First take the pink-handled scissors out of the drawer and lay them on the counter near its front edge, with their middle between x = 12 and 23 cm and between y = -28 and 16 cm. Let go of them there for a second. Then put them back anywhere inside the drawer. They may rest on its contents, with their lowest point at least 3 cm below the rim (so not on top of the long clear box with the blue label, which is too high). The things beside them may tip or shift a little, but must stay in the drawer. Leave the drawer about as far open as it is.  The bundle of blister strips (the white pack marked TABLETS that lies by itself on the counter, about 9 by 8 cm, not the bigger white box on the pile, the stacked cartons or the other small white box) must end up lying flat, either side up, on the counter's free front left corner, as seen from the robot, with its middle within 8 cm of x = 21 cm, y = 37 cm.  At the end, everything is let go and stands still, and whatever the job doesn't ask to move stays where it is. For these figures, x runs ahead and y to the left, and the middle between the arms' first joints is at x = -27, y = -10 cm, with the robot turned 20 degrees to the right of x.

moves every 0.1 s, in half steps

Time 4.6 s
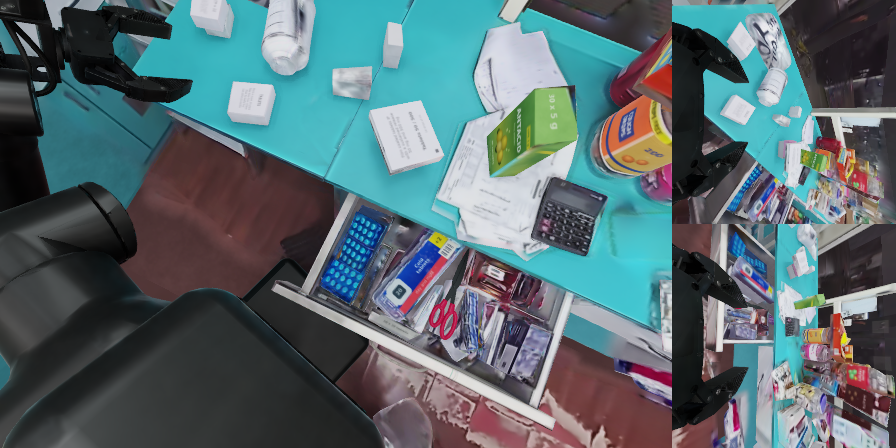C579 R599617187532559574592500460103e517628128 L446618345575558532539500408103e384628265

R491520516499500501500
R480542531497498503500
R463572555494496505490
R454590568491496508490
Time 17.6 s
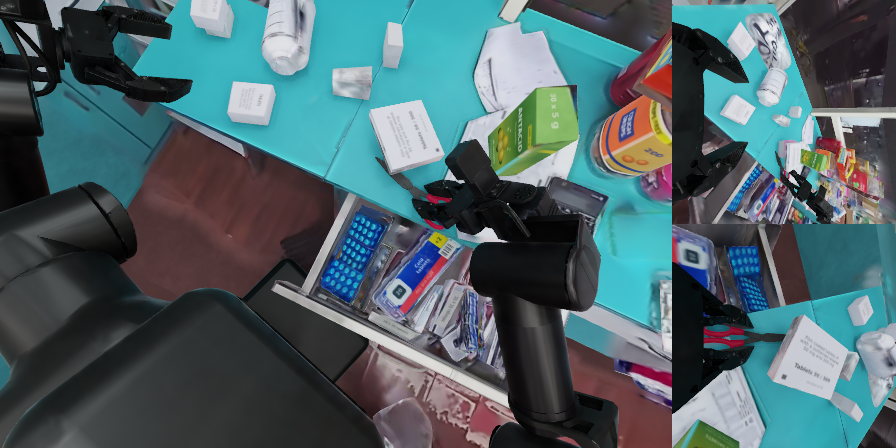C579 R549663298463586536570500572034e571617194 L446618345575558532539500408103e384628265

R501506499
R503506497
R503506497
R503506497
R503506497
R503492492501494504490
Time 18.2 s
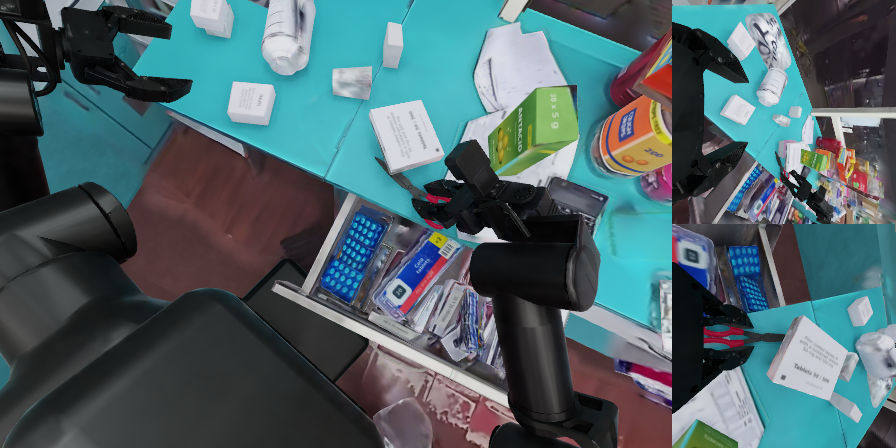C579 R549663298462585536568500573034e571617193 L446618345575558532539500408103e384628265

R504480486504488507490
R509470465507486507490
R510466448507486507490
R517478420505506506490
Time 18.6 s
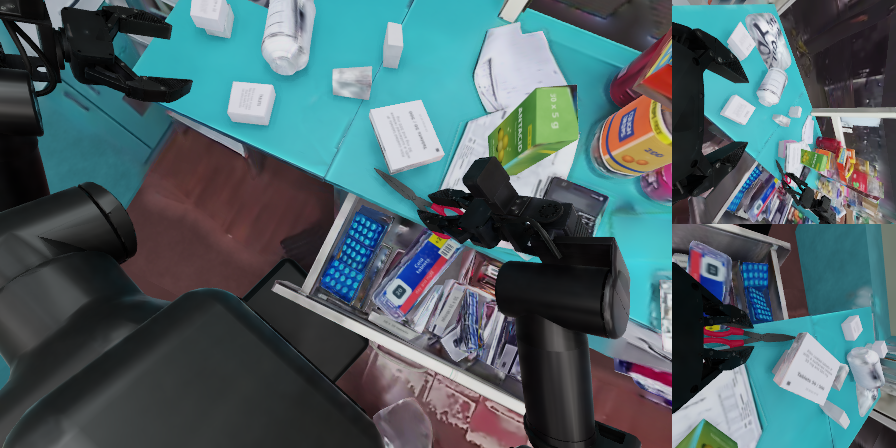C579 R551658290455582536563500577034e573616184 L446618345575558532539500408103e384628265

R519488405504524504490
R517496388504530504490
R516498383504530504490
R522502384509538508490
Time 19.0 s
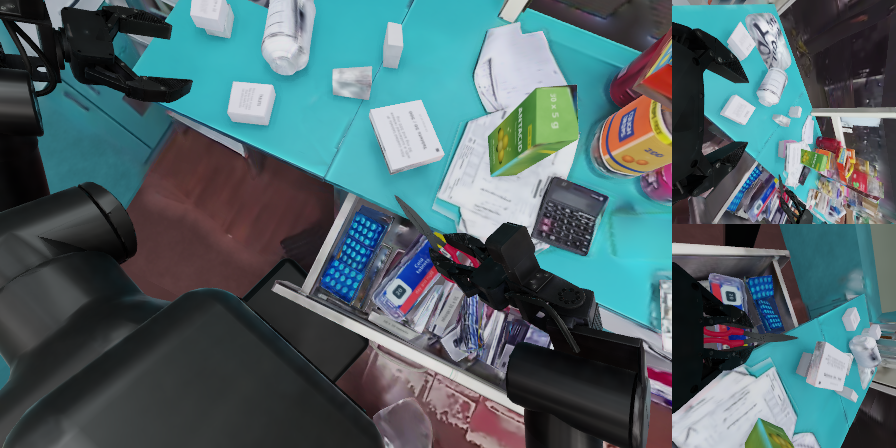C579 R555656269462579549579499562034e568618158 L446618345575558532539500408103e384628265

R523504388516546512490e397522337
R526512385518550514490e359524342
R526514382520554517490
R529528388518554517490e310512383
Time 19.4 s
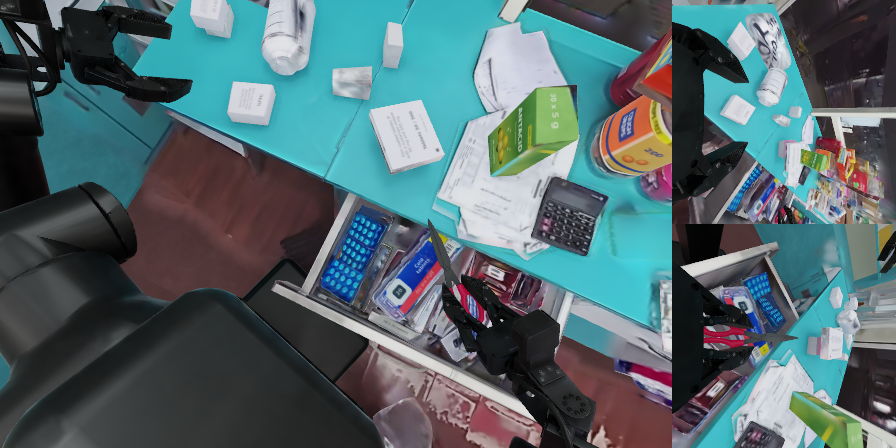C579 R561657251476567570594499534034e544622132 L446618345575558532539500408103e384628265

R531542394515552516490e310504417
R527566417508544515490
R523578439504536513490
R518578460501532513490
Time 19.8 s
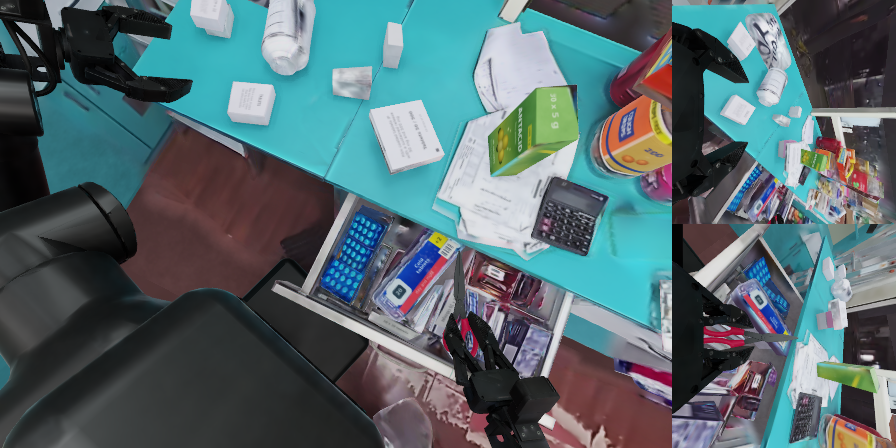C579 R566667237490561578600506508035e517623123 L446618345575558532539500408103e384628265

R516572473499532511490
R506554492494530511490
R501542501488528511490
R503526516488524508490
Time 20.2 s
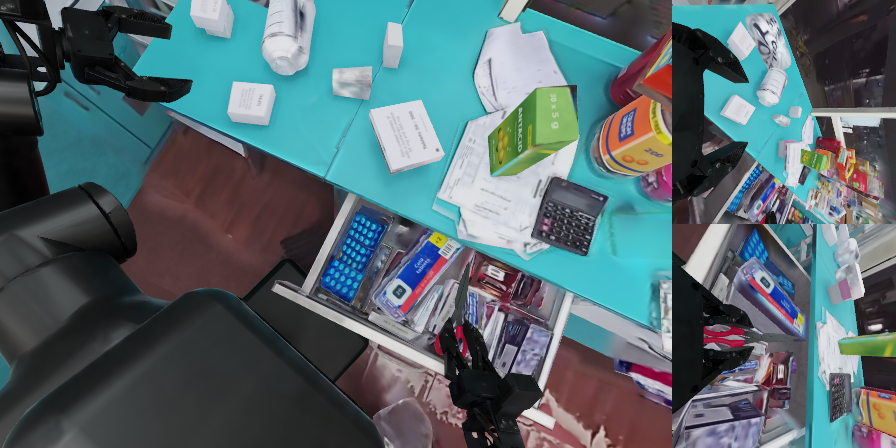C579 R569682233505567574597514482035e508627127 L446618345575558532539500408103e384628265

R506524522488524508490
R505524530487518509490
R506522537485512511490
R513520542484512512490
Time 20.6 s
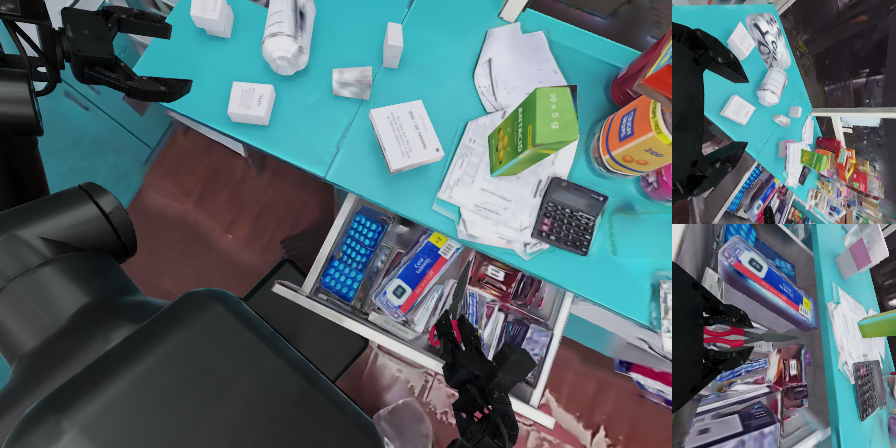C579 R570689236508577563593518467035e512634136 L446618345575558532539500408103e384628265

R516522545484512512490
R516518542490508507490
R514514536494506505490
R507518523
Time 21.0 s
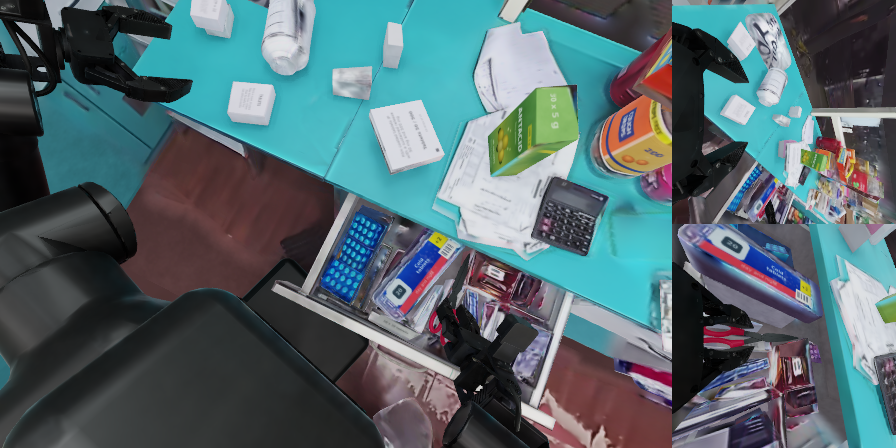C579 R572694241507583556589520460035e519640147 L446618345575558532539500408103e384628265

R507516520
R504510510501500499514
R503504506501500499511e510496493
R501500504501500499509e510496493
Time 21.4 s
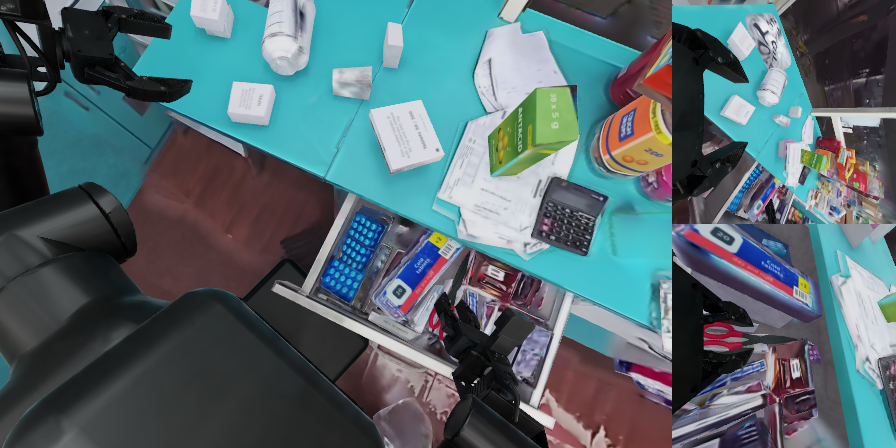C579 R572696244507582557589520459042e520640148 L446618345575558532539500408103e384628265

R503500497
hold
hold
R503498500
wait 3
R499478487
R497460473
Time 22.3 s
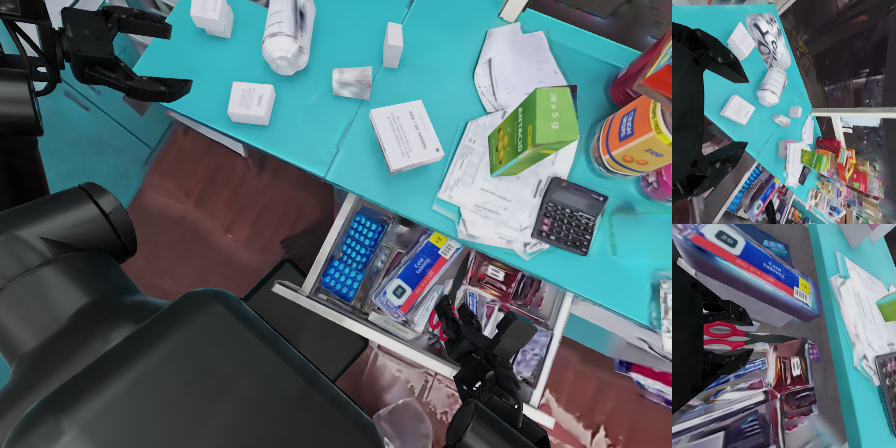C579 R573694242507582556589520459044e519639146 L446618345575558532539500408103e384628265

R498442467503498492511
R498432467506498486511
R495416464510498478527
R495402461513498470522
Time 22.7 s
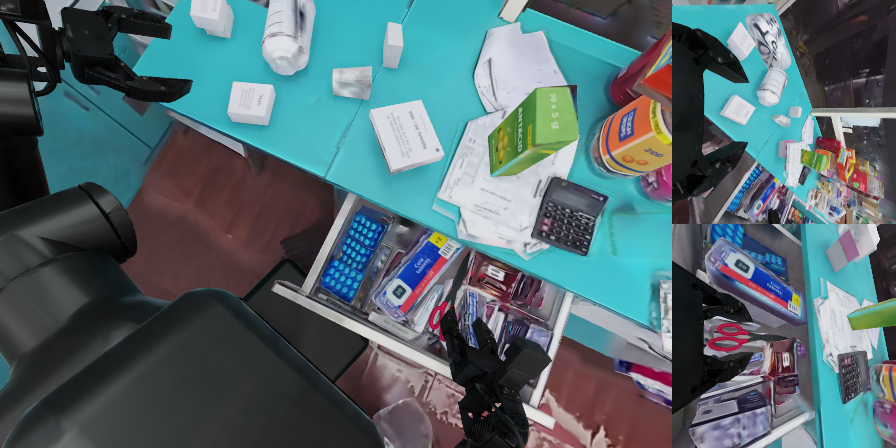C579 R573681237515578560591513461057e515636139 L446618345575558532539500408103e384628265

R492416464510500472527
R492436467507500478517
R495468483503500489510e475470466
R496494490e495486483
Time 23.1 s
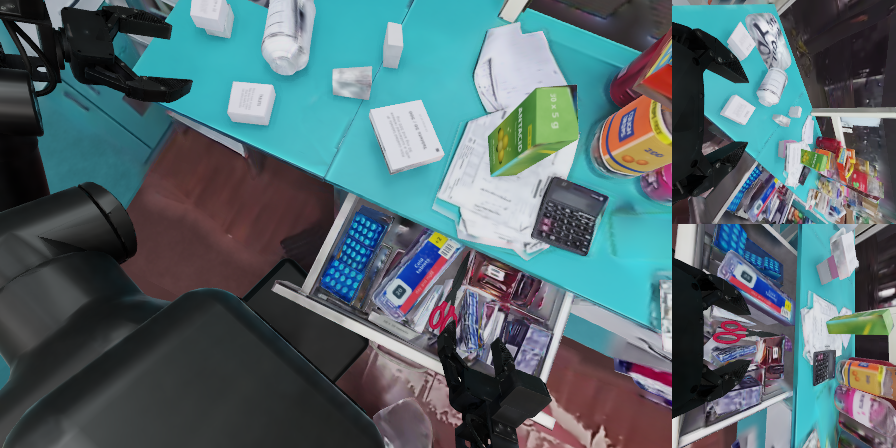C579 R572667232527571565592500462084e505628129 L446618345575558532539500408103e384628265

hold
hold
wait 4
L505522503500510506500
L509546508498520513500
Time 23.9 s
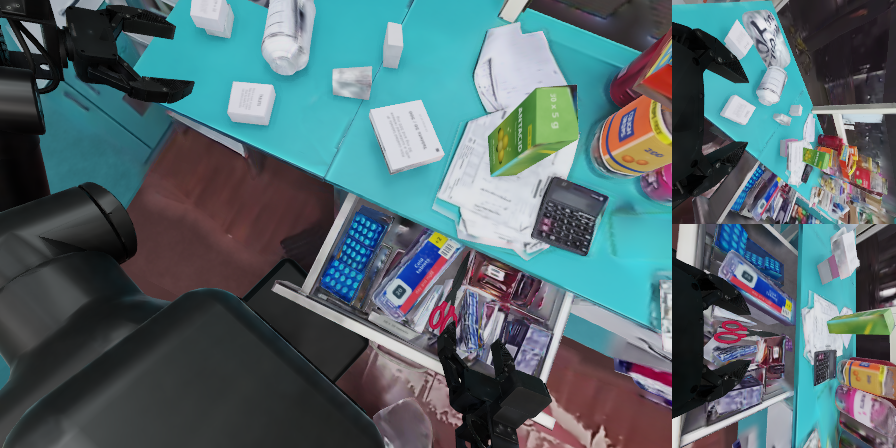C579 R572667231527571565592500462084e506628128 L447621345575560528534502406103e383627265

L511564509495526515500
L512566511495528518500
L511564509495528518500e465456526
L509560508495530518500e463452533
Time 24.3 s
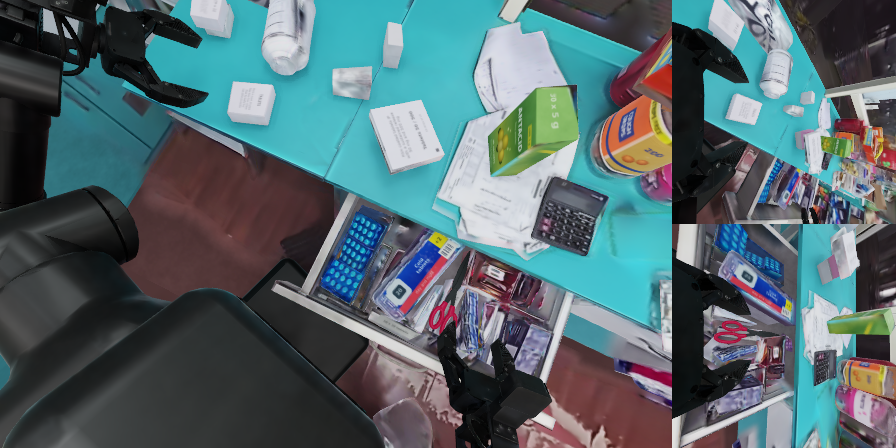C579 R572667231527571565592500462084e506628128 L450632348571569512514503401103e378621269

L505558506496530520500
L508554506495530518500
L508548506495528518500
L507542507496528520500
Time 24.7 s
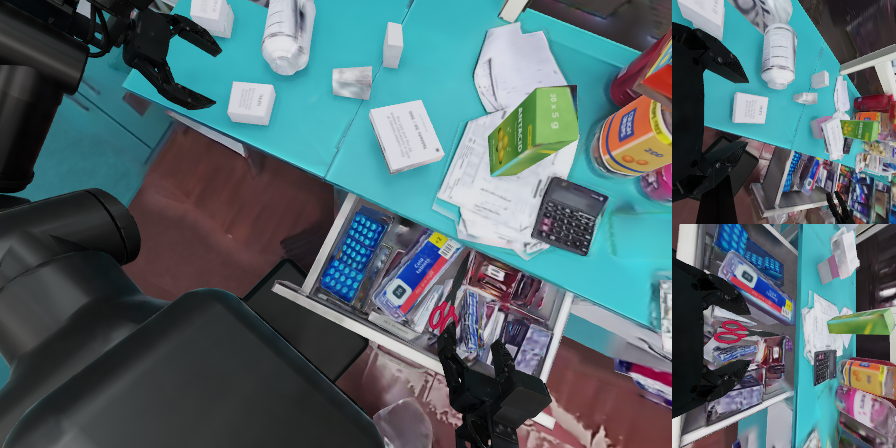C579 R572667231527571565592500462084e506628128 L451641349565576498496501400103e375615277

L512550511498518513500e491468538
L516562515498506504500e499486520
L508544506
L503516500
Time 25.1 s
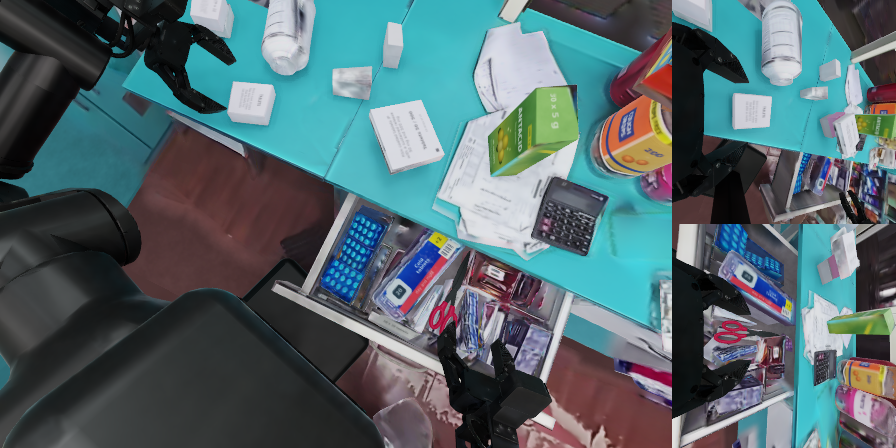C579 R572667231527571565592500462084e506628128 L453651351560580493488500401103e374611282

hold
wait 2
L510516499
L521534500
L524542497
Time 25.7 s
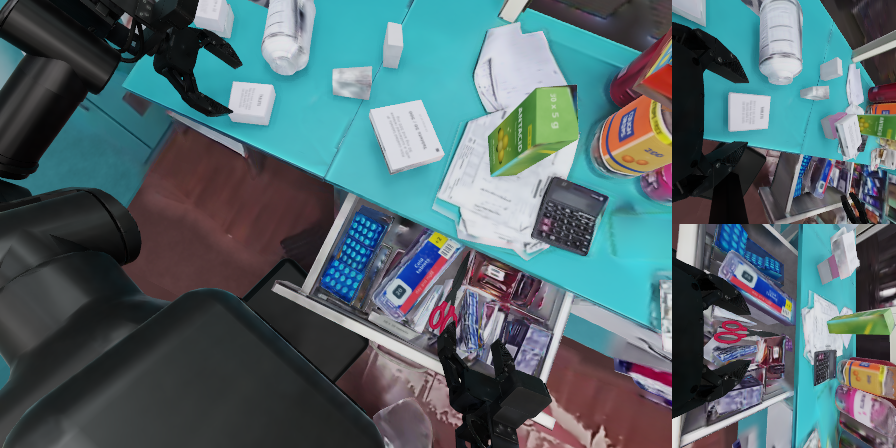C579 R572667231527571565592500462084e506628128 L456655351560579493488500401103e375612283

L521540497
L520536498
L519536497
L511522498500500500460
